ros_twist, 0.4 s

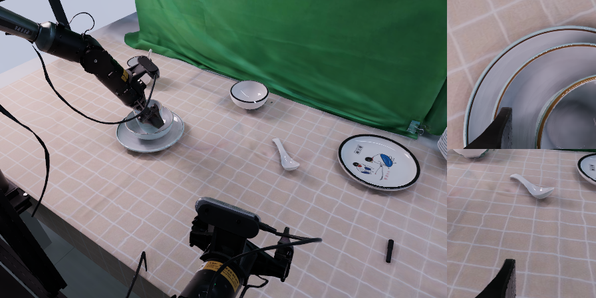R 170 -266 145, 92 15 -36, 18 -98 5, 99. L 360 149 71, 43 -18 -88, -38 -92 1, 95. Camera -111 -401 604, 60 41 -69, 57 -82 0

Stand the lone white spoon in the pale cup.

right_twist: {linear: {x: 0.016, y: 0.005, z: -0.002}, angular: {x: -0.05, y: 0.23, z: 0.03}}
right_gripper: {position: 0.099}
left_twist: {linear: {x: -0.017, y: 0.006, z: 0.052}, angular: {x: 0.00, y: 0.01, z: 0.00}}
left_gripper: {position: 0.096}
